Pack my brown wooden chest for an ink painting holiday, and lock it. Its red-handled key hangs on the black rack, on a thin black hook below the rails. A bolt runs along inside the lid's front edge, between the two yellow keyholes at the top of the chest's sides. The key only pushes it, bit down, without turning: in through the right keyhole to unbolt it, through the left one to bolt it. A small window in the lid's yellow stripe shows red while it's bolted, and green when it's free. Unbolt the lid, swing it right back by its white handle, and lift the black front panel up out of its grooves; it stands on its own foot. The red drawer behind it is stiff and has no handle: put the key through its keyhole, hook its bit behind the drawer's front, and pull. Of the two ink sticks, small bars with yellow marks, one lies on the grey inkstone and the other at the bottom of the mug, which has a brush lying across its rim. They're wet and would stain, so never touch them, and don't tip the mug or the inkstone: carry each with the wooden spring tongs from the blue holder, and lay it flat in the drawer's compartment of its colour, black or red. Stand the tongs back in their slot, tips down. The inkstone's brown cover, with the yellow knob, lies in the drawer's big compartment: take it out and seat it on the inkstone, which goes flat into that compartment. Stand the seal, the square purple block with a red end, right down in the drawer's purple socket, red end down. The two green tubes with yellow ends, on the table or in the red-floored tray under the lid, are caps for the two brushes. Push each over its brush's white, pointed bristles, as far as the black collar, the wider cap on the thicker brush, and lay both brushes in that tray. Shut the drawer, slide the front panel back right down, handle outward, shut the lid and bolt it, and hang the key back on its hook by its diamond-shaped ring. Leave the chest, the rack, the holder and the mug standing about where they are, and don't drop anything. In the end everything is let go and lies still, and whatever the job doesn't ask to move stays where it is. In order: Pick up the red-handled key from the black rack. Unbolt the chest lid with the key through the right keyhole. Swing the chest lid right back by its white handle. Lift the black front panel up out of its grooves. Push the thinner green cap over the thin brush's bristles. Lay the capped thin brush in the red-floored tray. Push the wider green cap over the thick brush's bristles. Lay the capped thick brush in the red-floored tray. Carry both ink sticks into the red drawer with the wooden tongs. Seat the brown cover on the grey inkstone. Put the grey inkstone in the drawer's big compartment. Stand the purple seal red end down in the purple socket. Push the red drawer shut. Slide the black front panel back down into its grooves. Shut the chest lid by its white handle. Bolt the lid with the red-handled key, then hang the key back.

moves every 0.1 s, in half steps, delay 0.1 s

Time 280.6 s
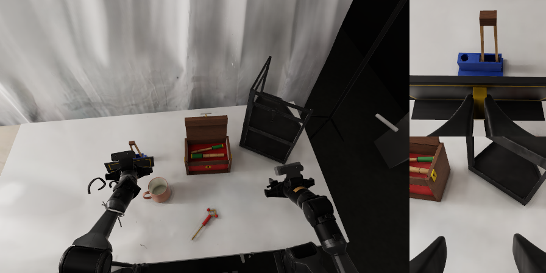C555 R560707346486570570598498521063 L424723373478569569597512520012

L555478518
L555484520498500496490
L561486524498500496490
L572484531498502494490
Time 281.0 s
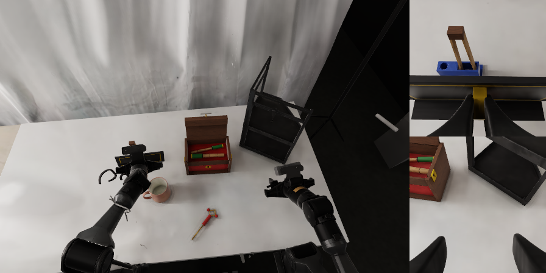C555 R560707346486570570598498521063 L435720377481569570598510517012

L555486522
L557488518
L565490516498502496490
L577488521
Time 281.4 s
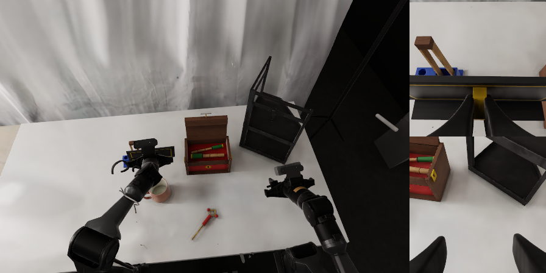C555 R560707346486570570598498521063 L445719381484570570599508515012

L557488514
L559490510500500496490
L566492506500502494490
L578492509498502494490
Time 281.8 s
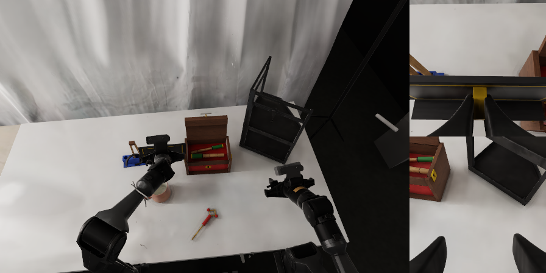C555 R560707346486570570598498521063 L455718384486570570599507512012

L560492506
L560492500498500496490
L568494496498502496490
L580494497498502494490
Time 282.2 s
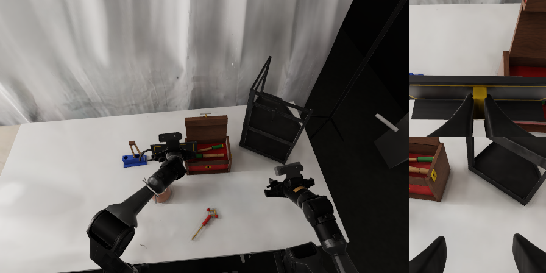C555 R560707346486570570598498521063 L468718385489571570599506510012

L560494496
L561494490
L565496486498500496490
L577496485498502496490
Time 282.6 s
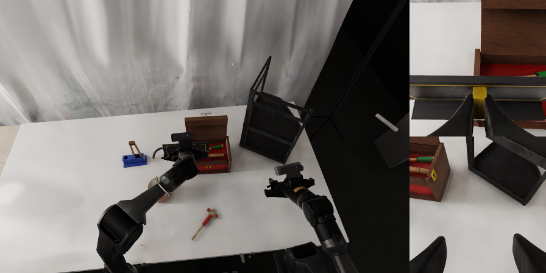C555 R560707346486570570598498521063 L480719385493571570600503507012

L559494488
L553496485
L549496483498500496490
L547498483
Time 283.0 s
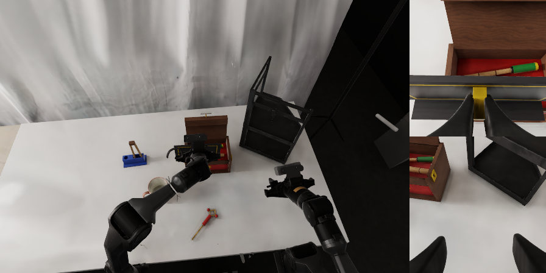C555 R560707346486570570598498521063 L491719383495572570600502504012

L543496483
L535496486498500496490
L527496488
L519494491
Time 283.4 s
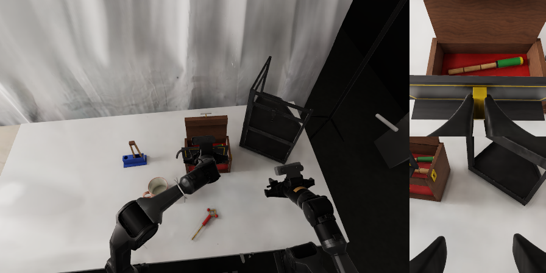C555 R560707346486570570598498521063 L497720381497572569600501503012

L510500493
L507504492
L502508494
L502510494
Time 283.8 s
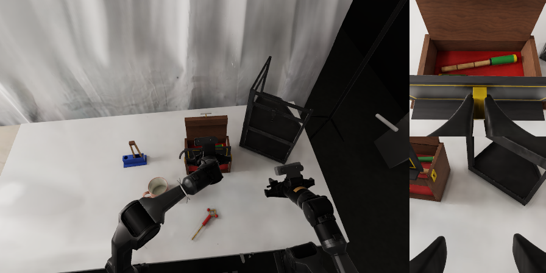C555 R560707346486570570598498521063 L499721380497573569600500504012

L500512494
L500508494
L500504496
hold
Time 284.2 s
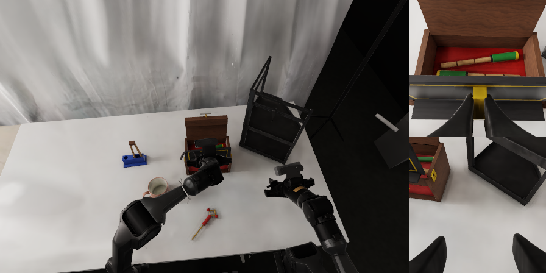C555 R560707346486570570598498521063 L499723380496573568600500505012

L500496498
L500496498
L500496498
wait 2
L500496498
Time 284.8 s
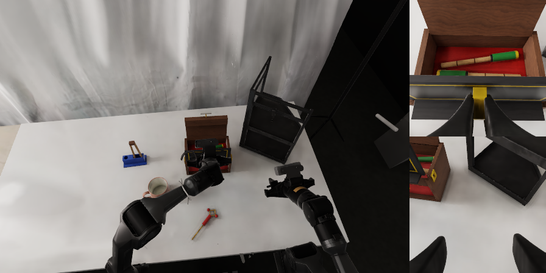C555 R560707346486570570598498521063 L499723380496573568600501505012

L500496500
L500496500
L500496500
L500496500
L500496500
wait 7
L500502500502502500490
hold
L500504500
L500506500
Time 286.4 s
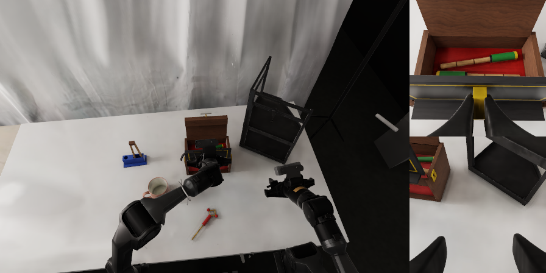C555 R560707346486570570598498521063 L499723380497572569600501504012

L500508498
L500508498
L500508500
L500510500
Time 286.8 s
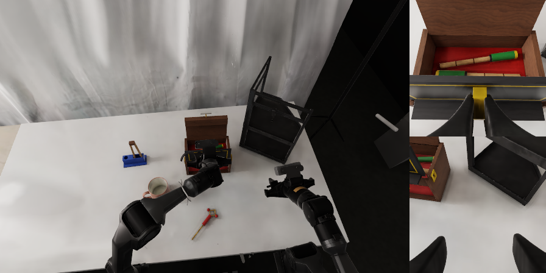C555 R560707346486570570598498521063 L499723380497572569600500504012

L500510500
L500512500
L500512500
L500516500
